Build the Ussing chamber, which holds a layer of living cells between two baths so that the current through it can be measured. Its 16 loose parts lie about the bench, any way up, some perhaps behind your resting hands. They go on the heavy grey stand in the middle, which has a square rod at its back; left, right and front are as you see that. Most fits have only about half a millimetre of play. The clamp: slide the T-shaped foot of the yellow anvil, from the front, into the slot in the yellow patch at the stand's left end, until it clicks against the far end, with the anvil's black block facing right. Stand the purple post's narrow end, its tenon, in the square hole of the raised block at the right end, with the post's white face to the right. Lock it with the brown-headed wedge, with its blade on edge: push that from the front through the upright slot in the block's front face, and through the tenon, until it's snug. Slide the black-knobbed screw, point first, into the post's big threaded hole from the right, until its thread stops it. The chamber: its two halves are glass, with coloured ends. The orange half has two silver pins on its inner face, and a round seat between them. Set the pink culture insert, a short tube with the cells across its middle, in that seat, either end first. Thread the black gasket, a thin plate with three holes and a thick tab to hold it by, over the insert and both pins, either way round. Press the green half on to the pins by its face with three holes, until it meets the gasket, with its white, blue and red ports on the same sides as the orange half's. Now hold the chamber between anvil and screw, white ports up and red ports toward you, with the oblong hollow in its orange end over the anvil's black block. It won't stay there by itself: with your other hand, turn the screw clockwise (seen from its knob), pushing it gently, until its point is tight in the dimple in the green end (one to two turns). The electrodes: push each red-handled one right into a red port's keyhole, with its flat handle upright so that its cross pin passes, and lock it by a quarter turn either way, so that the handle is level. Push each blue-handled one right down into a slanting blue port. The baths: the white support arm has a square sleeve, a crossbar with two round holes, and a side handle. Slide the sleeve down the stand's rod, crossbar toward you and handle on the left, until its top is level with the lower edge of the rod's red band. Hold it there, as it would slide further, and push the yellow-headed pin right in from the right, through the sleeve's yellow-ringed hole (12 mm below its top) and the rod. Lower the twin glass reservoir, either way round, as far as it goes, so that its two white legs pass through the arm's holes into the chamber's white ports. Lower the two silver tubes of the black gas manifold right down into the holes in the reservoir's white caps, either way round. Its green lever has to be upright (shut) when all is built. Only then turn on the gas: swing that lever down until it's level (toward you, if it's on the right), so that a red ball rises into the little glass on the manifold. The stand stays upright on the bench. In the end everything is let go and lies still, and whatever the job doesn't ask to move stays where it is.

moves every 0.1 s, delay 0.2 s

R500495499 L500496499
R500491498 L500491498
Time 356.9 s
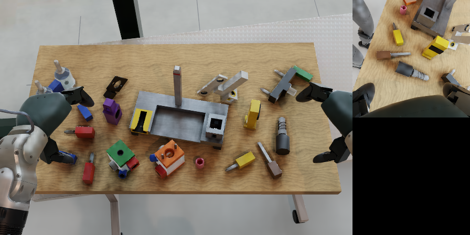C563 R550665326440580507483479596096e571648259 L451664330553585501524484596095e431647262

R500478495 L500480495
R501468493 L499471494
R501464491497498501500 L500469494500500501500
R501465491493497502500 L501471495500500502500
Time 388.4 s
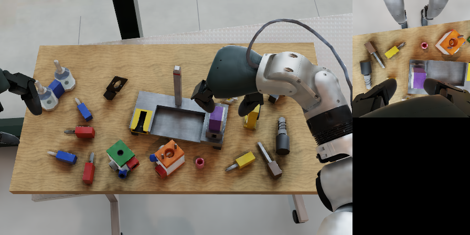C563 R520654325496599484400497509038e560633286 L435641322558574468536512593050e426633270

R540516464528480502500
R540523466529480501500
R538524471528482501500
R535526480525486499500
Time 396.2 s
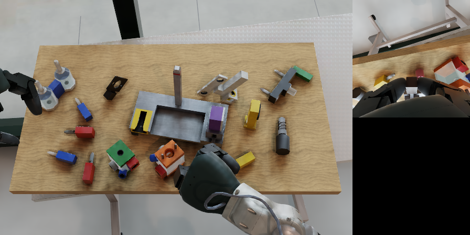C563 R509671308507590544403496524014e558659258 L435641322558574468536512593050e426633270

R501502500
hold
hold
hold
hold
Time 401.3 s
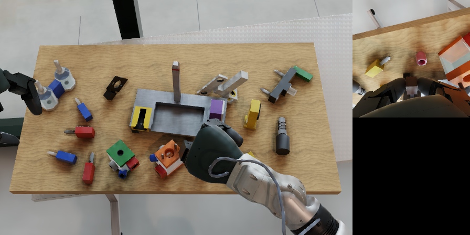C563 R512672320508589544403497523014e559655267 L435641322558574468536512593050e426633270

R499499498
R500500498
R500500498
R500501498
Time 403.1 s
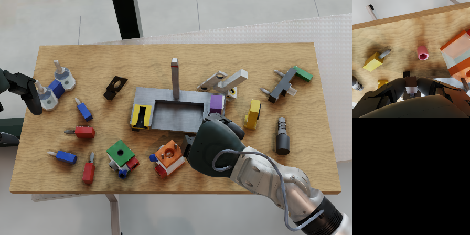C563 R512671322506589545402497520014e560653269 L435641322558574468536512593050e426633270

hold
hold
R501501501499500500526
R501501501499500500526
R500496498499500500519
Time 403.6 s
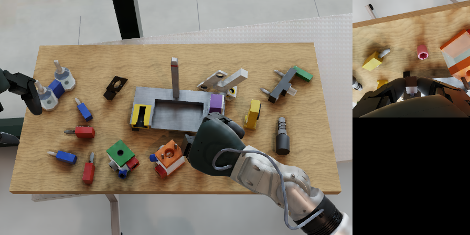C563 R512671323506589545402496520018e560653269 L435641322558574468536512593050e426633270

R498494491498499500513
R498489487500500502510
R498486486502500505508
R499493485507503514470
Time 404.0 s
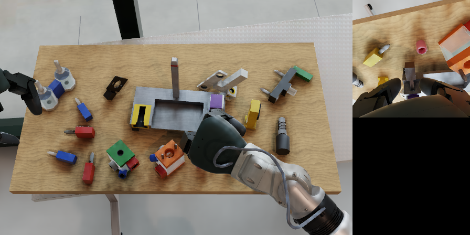C563 R512667321504589546402494521028e560654266 L435641322558574468536512593050e426633270

R498499485512506522469
R499506489518509526481
R499506493521509528500
R499510498519508524500
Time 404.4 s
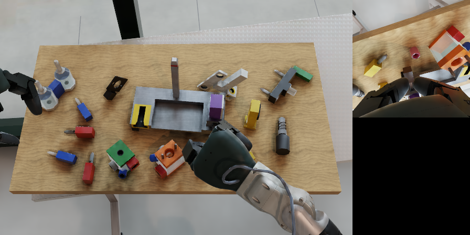C563 R510667317486583555409468526000e559658257 L435641322558574468536512593050e426633270

R498514500516506520500
R497513502510502511500e495502498
R497513502504500503500e504498507
R496510499
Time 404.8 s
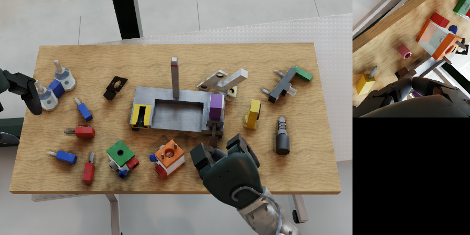C563 R511670319473563573425439524000e554661248 L435641322558574468536512593050e426633270

R495508495497498501500
R495506493497497501500
R494505494497497500500
R494505494497498500500
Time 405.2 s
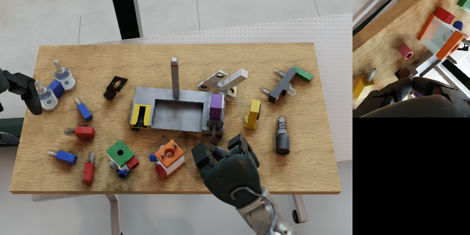C563 R511671321473562574424439523000e555661249 L435641322558574468536512593050e426633270

R494505494497498500500
R496504495
R497502497
R498501498
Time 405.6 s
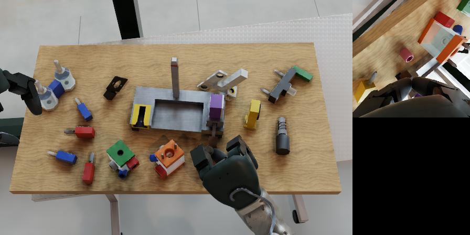C563 R510672320472563573424439524000e555661249 L435641322558574468536512593050e426633270

hold
hold
hold
hold
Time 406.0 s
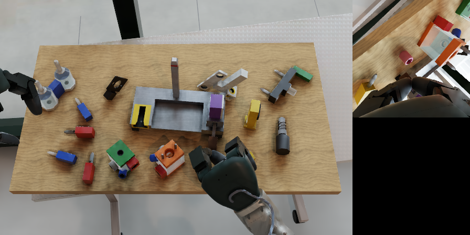C563 R510672319472563572424440523000e555661249 L435641322558574468536512593050e426633270

R500500502
R501500505
R501500507
R502501508
R503500508e506496511
R503500508e508495512
R502500507
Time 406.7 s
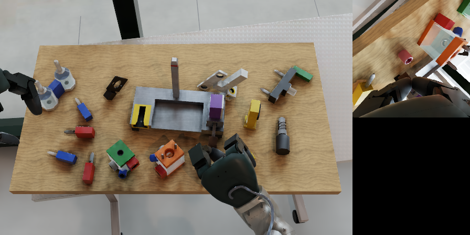C563 R510672321472564572423440523000e555661251 L435641322558574468536512593050e426633270

R502501507
R503501508500501501500
R504501508
R504501508
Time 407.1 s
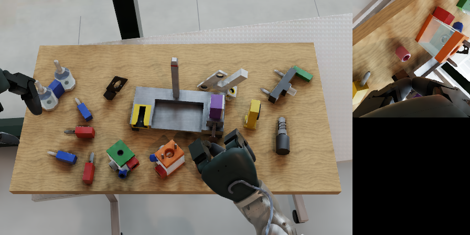C563 R509672323471563572424439522000e556660254 L435641322558574468536512593050e426633270

R505501509
R505502507e504497508
R505502505e504497506
R504503503
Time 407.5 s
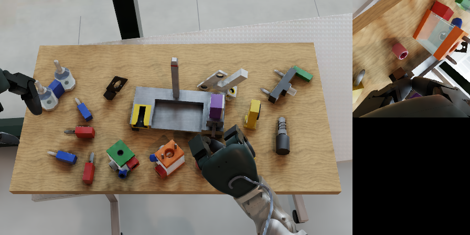C563 R509671325469562572424438521000e556660256 L435641322558574468536512593050e426633270

R504503503
R504503503
R504503503
R504502502
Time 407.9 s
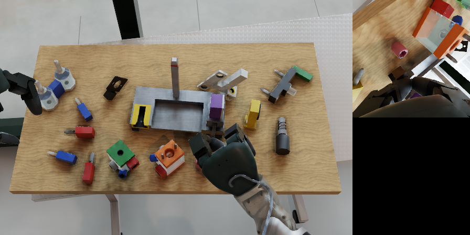C563 R509671325469562572425438521000e557659257 L435641322558574468536512593050e426633270

R504502502
R504502502
R503502501
R503502501
R503502501
R503502501
R503502501
R503502501
R503502501
R503502501
R503502501
R503502502
R503501503
R503501503
R503502502
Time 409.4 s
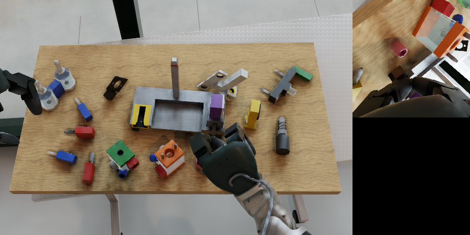C563 R509671326469562572425438521000e557659257 L435641322558574468536512593050e426633270

R503502501
R503502501
R503502501
R503502501
R503502501
R503502501
R503502501
R503502501
R503502501
R503502501
R503502501
R503498501
R503494501
R505487501
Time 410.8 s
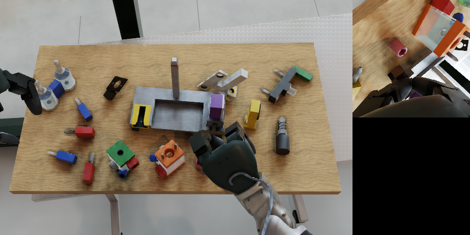C563 R509671326470562572425438522000e557659258 L435641322558574468536512593050e426633270

R505481501
R509476499502498501524
R513474499503497502524
R515479499503498502540
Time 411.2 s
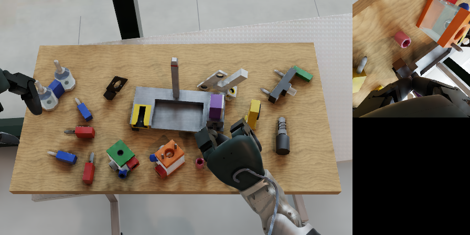C563 R513668326474566571424441526001e560657258 L435641322558574468536512593050e426633270

R511484499503498502536
R508488499503498502528
R506489499503497502518
R504490498503498502512
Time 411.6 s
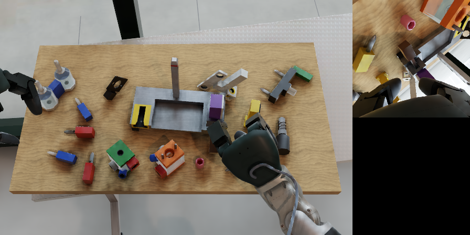C563 R519665327474566571423441526032e564654257 L435641322558574468536512593051e426633270

R504491499503498502509
R504491499503498502507
R505492499503498502506
R503493499503498502505
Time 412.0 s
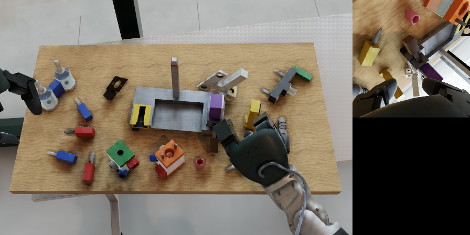C563 R522664326473565571424441526039e566653256 L435641322558574468536512593051e426633270

R500493499503498501505
R499493499503498501505
R498494499503498501500
R498493499503498501500
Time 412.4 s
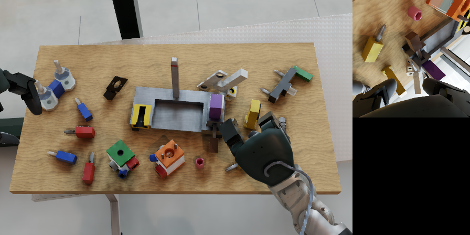C563 R523664326473565571424441526040e567652256 L435641322558574468536512593051e426633270

R498493499503498501500
R498495499502498501500
R499497500
hold
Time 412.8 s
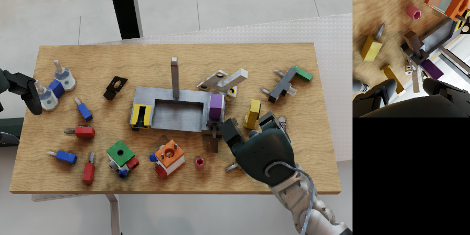C563 R523662326471564572424439524040e567652256 L435641322558574468536512593051e426633270

hold
hold
R499497500502500497492
R498495499503500494492
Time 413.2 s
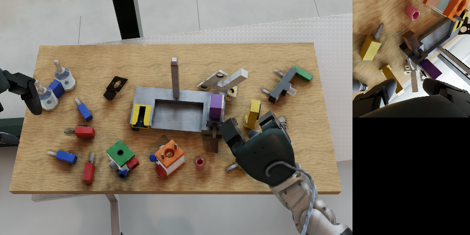C563 R523662326471564572424439523040e567652256 L435641322558574468536512593051e426633270

R492497495506499485500
R487501492509498478500
R481509488511498472500
R479515486512498469500
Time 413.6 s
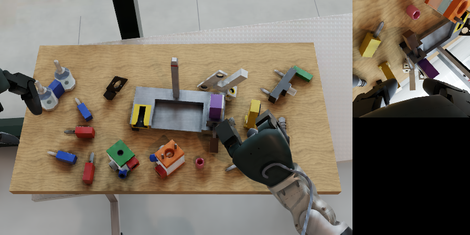C563 R521661325478563574417448520038e568652257 L435641322558574468536512593051e426633270

R479519486512498470500
R479520487511497472500
R484522488508498478500
R491531484503499483500
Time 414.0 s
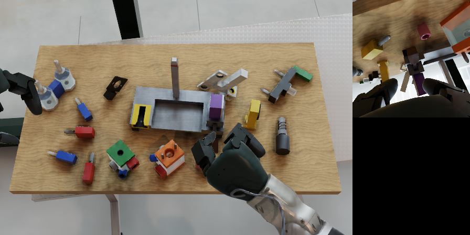C563 R513663323499553585402481510037e565646268 L435641322558574468536512593051e426633270

R501535482498500488500
R507528486498501490500
R508516491499501494500
R504506495501500497500
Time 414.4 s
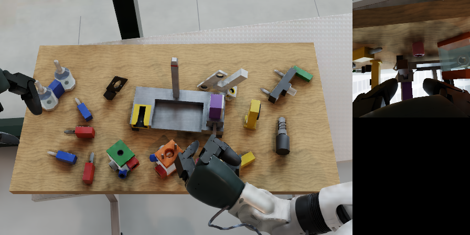C563 R511671320505553584401494509037e561635286 L435641322558574468536512593051e426633270

R502502497
hold
R498499499503499500500
R498499499
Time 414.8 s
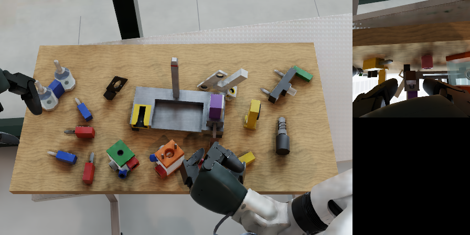C563 R513673319507554584401497510037e558634288 L435641322558574468536512593051e426633270

hold
hold
hold
hold
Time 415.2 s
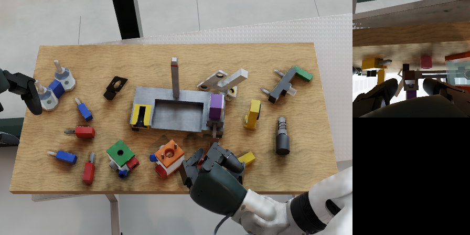C563 R512673319506553585401496509037e557634289 L435641322558574468536512593051e426633270

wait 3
R500502502501499500500
R500505505502498500500
R501507510
R504510514
R506510513497504499500
R506508509497504499500
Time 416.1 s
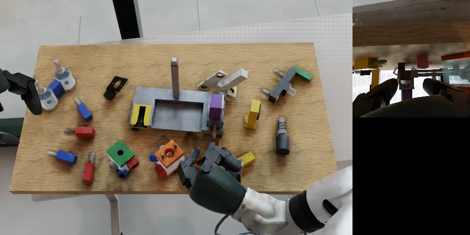C563 R511673322501550587400496504037e556635289 L435641322558574468536512593051e426633270

R505506505498504500488
R505505504498504500488
R504503503498504500492
R504502503498504500500
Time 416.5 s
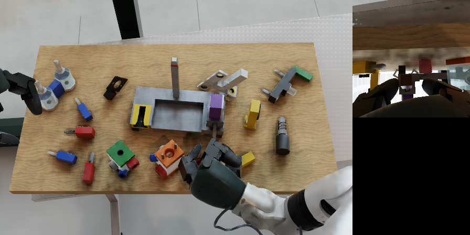C563 R511675323502550587400496504029e556635289 L435641322558574468536512593051e426633270

R504502503498504500500
R503502503498503500500
R502501502
R501501501499501500475
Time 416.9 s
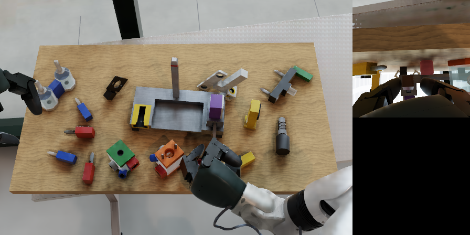C563 R512675323504551586400496507027e556636289 L435641322558574468536512593051e426633270

R500500500500500500475
R501500500500500499485
R501500500500500499490
R500500500500500500490
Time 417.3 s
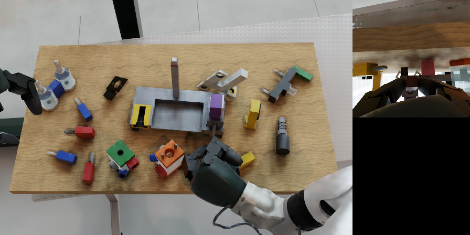C563 R512675323505552586400496508014e556635289 L435641322558574468536512593051e426633270

R500500500500500500490
R499497500495502501490
R498494499489504501490
R498492499486504502490
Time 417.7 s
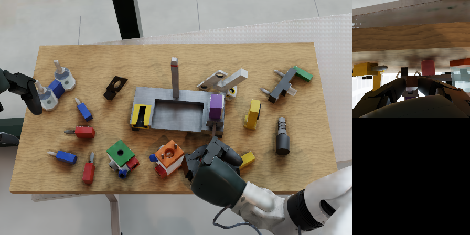C563 R512675323505553585400496508014e556634289 L435641322558574468536512593051e426633270

R499492498485502502490
R499494500488500502490
R499496501491500502490
R499499503495500501490
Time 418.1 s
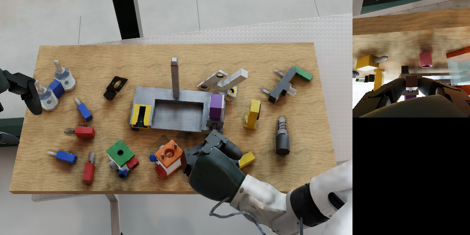C563 R512673323507566574401497512014e558629290 L435641322558574468536512593051e426633270

R499499505
R500499506
R500499506
R500498506
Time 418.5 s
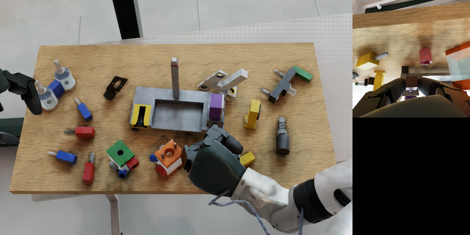C563 R512673324506569572401497512014e559627290 L435641322558574468536512593051e426633270

R499498506
R499497506500500500490
R499496507499500501490
R499496506
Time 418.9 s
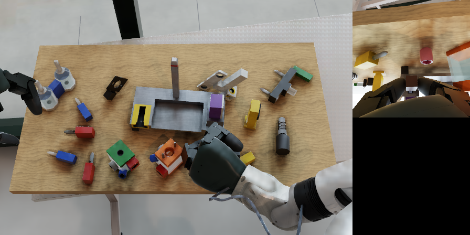C563 R512673324506570571401497511014e559627290 L435641322558574468536512593051e426633270

R499495506
R499494505
R499494505503501501490
R499494505503501501490
